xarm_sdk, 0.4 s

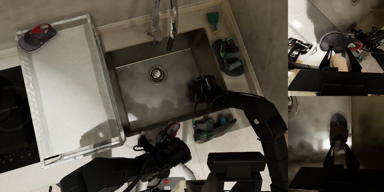R 444 -129 77, 27 1 -96, 3 -100 0, 26. L 231 81 287, 38 -25 -89, 73 -51 45, 35. Camera 295 194 1054, 14 -3 -99, -2 -100 3
right.set_servo_cartesian([443.8, -128.6, 77.3, 179.8, -15.7, 1.9])
right.set_gripper_position(232)
left.set_servo_cartesian([230.8, 81.1, 287.3, 152.9, -0.7, 55.4])
left.set_gripper_position(315)

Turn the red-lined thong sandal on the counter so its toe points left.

right.set_servo_cartesian([443.7, -128.5, 77.2, 179.8, -15.8, 1.9])
right.set_gripper_position(233)
left.set_servo_cartesian([230.1, 82.6, 306.7, 152.3, -1.9, 40.0])
left.set_gripper_position(0)
